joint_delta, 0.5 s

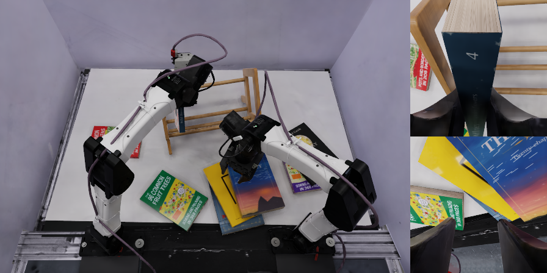R joints 43 90 74 -67 -1 72, 188 -83 132, 9 9 -99, -48 -87 -12, 52. L joints -39 114 120 -64 -36 -34, 410 89 236, 70 20 -69, 17 -98 -12, 19. Camera -157 14 953, 51 -1 -86, -1 -100 0

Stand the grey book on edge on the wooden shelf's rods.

R500500500500500500499 L514507534529525483481
